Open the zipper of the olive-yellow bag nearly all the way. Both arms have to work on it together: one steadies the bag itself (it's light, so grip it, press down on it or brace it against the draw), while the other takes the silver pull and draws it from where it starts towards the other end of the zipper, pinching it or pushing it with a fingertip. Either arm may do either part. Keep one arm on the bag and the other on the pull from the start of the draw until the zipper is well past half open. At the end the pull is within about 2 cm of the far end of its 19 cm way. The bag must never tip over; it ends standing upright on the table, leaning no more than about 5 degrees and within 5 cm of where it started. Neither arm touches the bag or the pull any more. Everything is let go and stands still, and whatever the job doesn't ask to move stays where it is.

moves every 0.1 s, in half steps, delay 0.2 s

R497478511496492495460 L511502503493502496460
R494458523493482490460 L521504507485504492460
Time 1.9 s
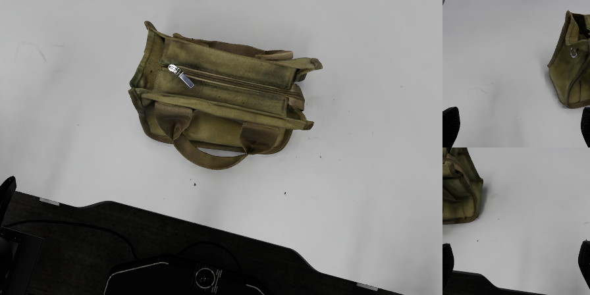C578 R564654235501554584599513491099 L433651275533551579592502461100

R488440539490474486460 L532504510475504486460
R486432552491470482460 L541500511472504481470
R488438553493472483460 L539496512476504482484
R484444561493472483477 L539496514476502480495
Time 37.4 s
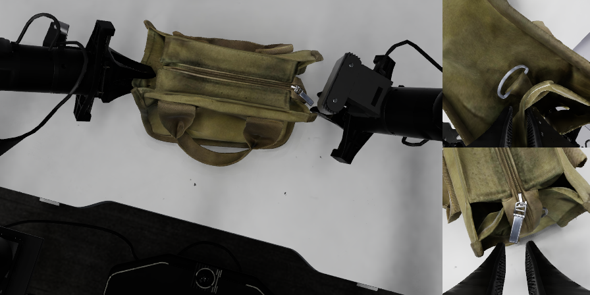C578 R539674299447579529544496590015 L481674309584553511535432564012

R474504510501502518500
R478498510503502512500
R479496508502500506500
R479496508
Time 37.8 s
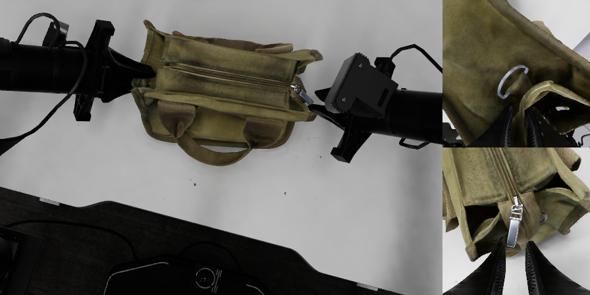C578 R538675300440573531546500589015 L481674309584553511535432564012

R479496508
R479496508
R483498507
R485498506
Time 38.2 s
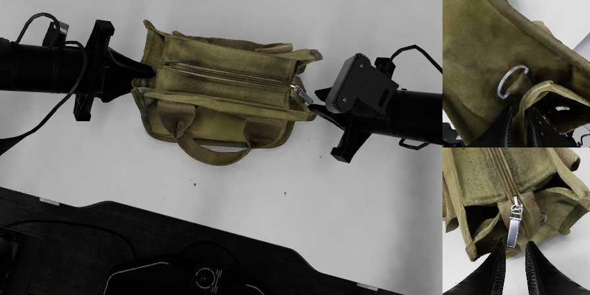C578 R538675300439573532547500588015 L481674309584553511535432564012

R491498505
R494498502
hold
hold
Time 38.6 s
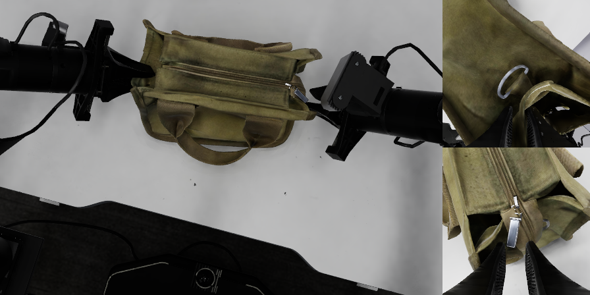C578 R537675300438572532546501589015 L481674309584553511535432564011

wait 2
R504496499
R507492496
R507492494
R506492492
R504494493
R502494493
R501496496
R499500496
R497502497
R495504497
R495504497
R495504495
R495502495
R495502495
R495502495
R495502495
R495502495
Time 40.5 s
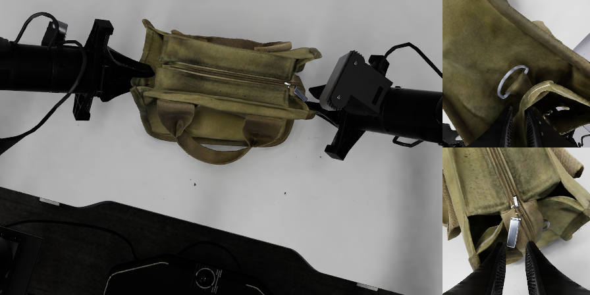C578 R536675301438572532546500589015 L481674309584553512535431564011

R495502495
R506492490
R517484485
R515484487
R511486488
R510488491
R512490492
R512490492
R510490493
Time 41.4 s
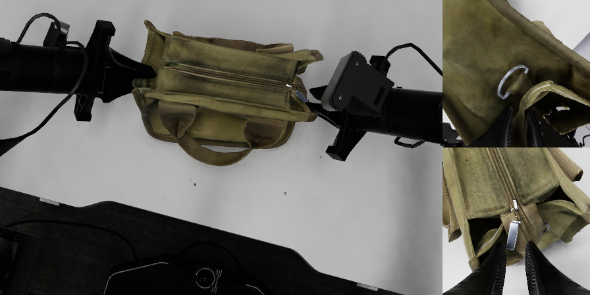C578 R536674300438572532546501589015 L481674309584553511535431564011

R509492493
R505496495
R503498497
hold
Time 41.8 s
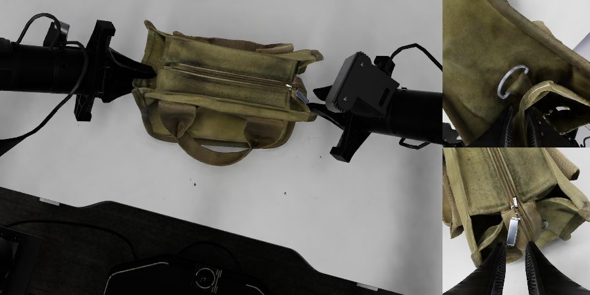C578 R538673300438572532546500589015 L481674309584553511535431564011

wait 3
R497502497
R494502493
R493504496
R490508501
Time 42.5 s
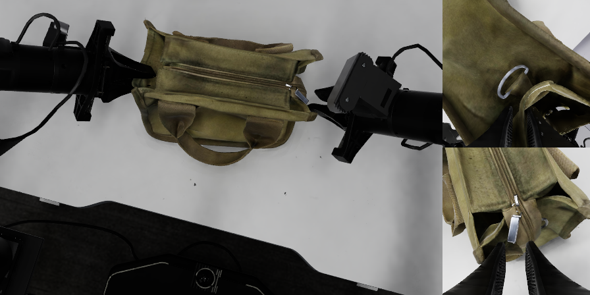C578 R538673299438572532546500589015 L481674309584553511535431564011

R491510505
R489512505
R487514506
R486516508
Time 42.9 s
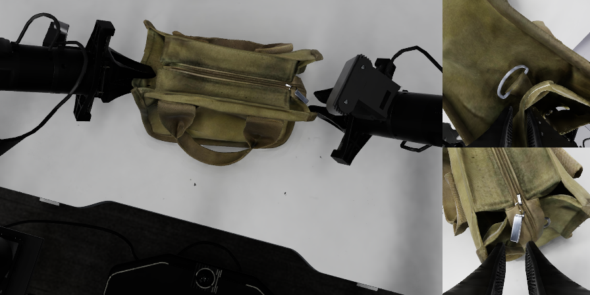C578 R538673299438572532546500589015 L481674309584553511535431564011

R487516506
R490514503
R492514502
R492514502
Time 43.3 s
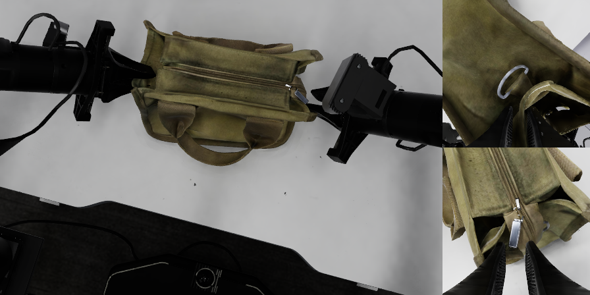C578 R537673300439572533547500588015 L481674309584554511535431564011

R492514502
R492514502
R494512502
R496508499
R497506497
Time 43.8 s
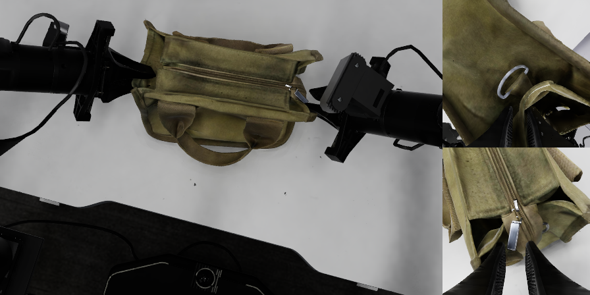C578 R536674300438572533547500588015 L481674309584553511536431563011

R498506499
R498504499
R499504498
R499504498
R499504498
R503498495497502505500
R509494493496504509500
R510494491490510522500
R510492491486514531500
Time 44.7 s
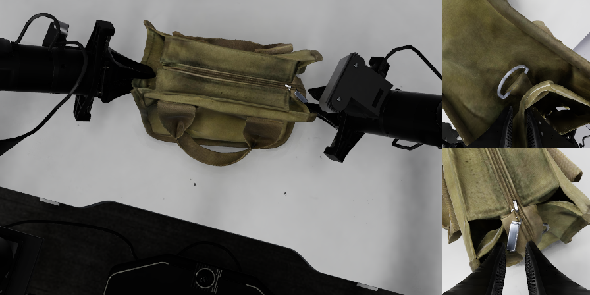C578 R536674300438571533547500588015 L481674309584554511536431563011

R506494492483518536500
R503490497486518537500
R499488498491512527500
R498488501496506516500
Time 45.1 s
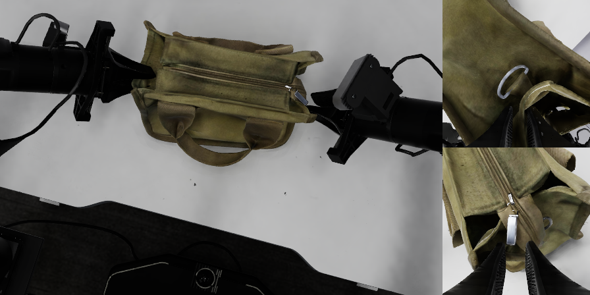C578 R537675299431564533553514583015 L481674308584553511536431563011

R497492503498502509500
R495494504
R493496504
R490498503
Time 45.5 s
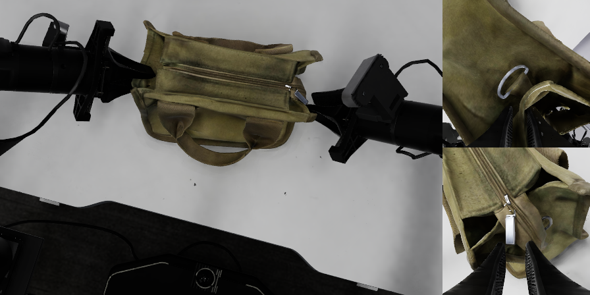C578 R537675299428560535556521580015 L481674309584553511536431563011

R492496502
R492496500
R492496500
R492496500
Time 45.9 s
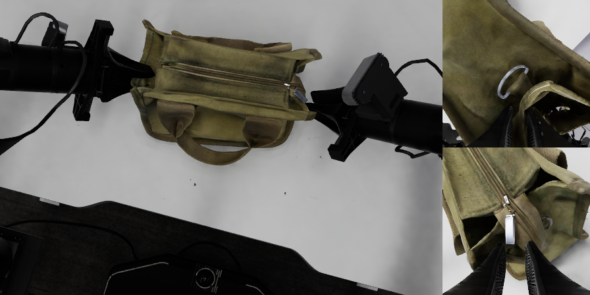C578 R536675300427559535556521580015 L481674309584554511535431564011

R494496500
R494496500
R492496500
R492496500
R499492496499496502500
R505486495497492505500
R509482493493486510500
R512480492489478513500
R512482492489478513500
R510482493493480512500
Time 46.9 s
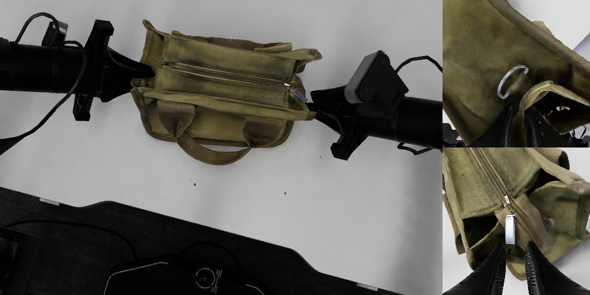C578 R536675300424558530552525582015 L481674309584554511535431564011

R508484498496488507500
R506484498501494504500
R502486501
R502488501
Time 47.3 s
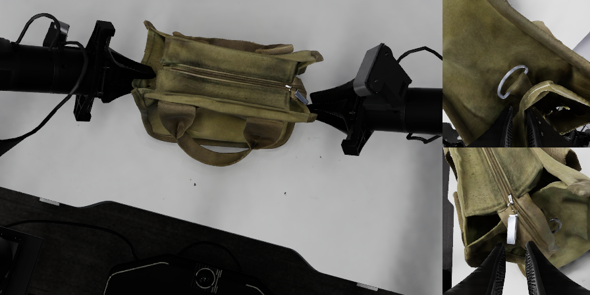C578 R537675299419554520543532584015 L481674308584553511536431563011

R502488501
R504486501
R504486501
R504486501
R504486501
R504486501
R502488501
R502488501
R502492501
R502494501
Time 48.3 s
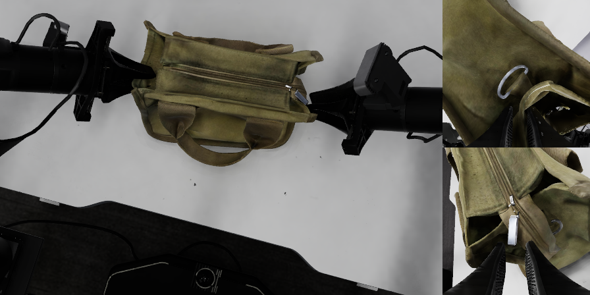C578 R536675299418554519542533585015 L481674308584553511536431563011

R505496503
R503496503
R503498503
hold
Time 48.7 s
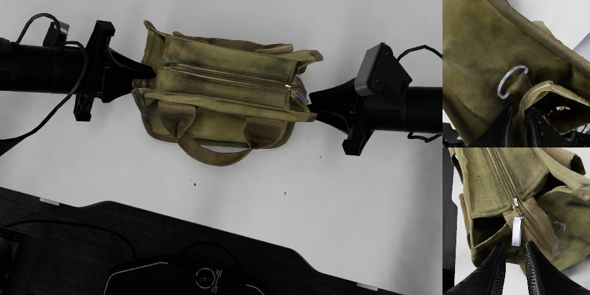C578 R536674299418553519541533585015 L481674309584554511536431563011

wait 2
R499502502
R495504504
R493506504
R491508505
R493508506
R493508504
R493506504
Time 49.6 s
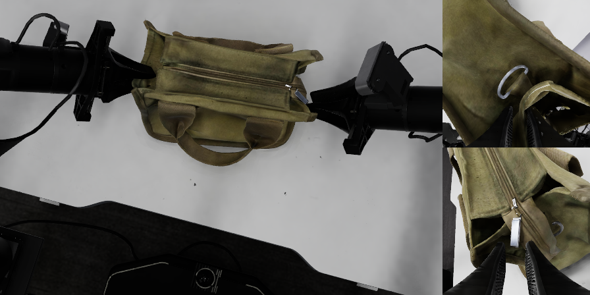C578 R536674299418554520541532585015 L481674309584554511536431563011

R493506504
R495506504
R495506504
R495506504
R496504501
R498504501
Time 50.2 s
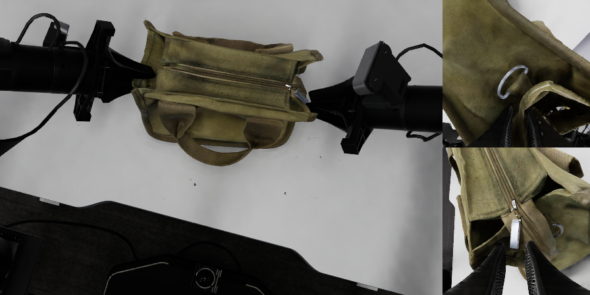C578 R536674300418554520542531585015 L481674309584554511535431563011

hold
hold
hold
hold
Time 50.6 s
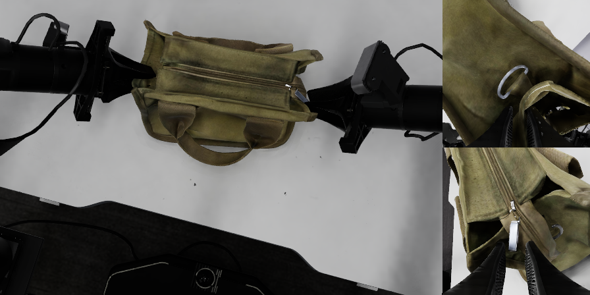C578 R535675300418554520542532585015 L481674309584554511535431563011

hold
R498502499
R494504500
R494504500
R496502499
R497502497
R497500497
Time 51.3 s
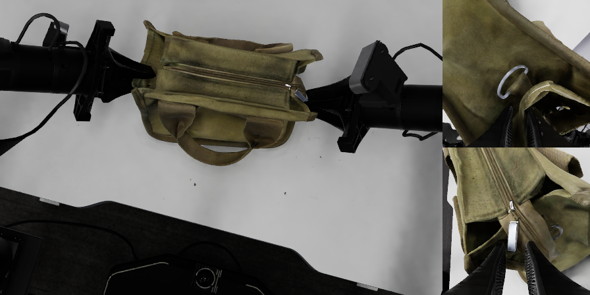C578 R535675300418554521542531585015 L481674309584554511535431564011

R497500497
R497500497
R497500497
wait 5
R499500498498498501492
R499500498498498501492
hold
hold
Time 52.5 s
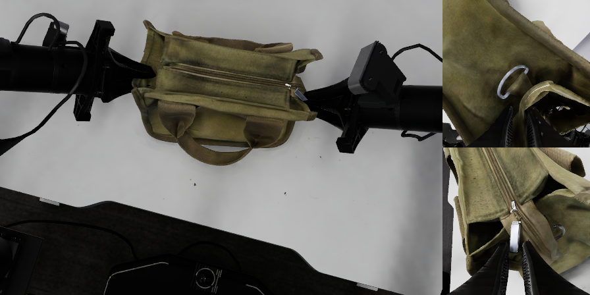C578 R535675300418554520542532585009 L481674309584554511535431564011

hold
hold
hold
hold
hold
